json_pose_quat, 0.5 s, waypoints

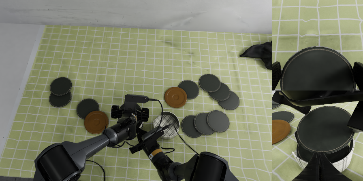R 255 44 45, 77 55 -32, 57 -82 -2, 0. L 334 75 68, 60 0 -80, -4 -100 -3, 97. Camera 17 44 931, 43 1 -90, 5 -100 1
{"right": {"position": [0.255, 0.044, 0.045], "rotation": [0.184, -0.778, -0.238, -0.551], "gripper": 0.000}, "left": {"position": [0.334, 0.075, 0.068], "rotation": [0.006, -0.949, 0.023, -0.316], "gripper": 0.097}}

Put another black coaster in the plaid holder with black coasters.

{"right": {"position": [0.243, 0.037, 0.018], "rotation": [0.167, -0.802, -0.261, -0.511]}, "left": {"position": [0.321, 0.072, 0.058], "rotation": [0.000, -0.949, 0.027, -0.314], "gripper": 0.092}}
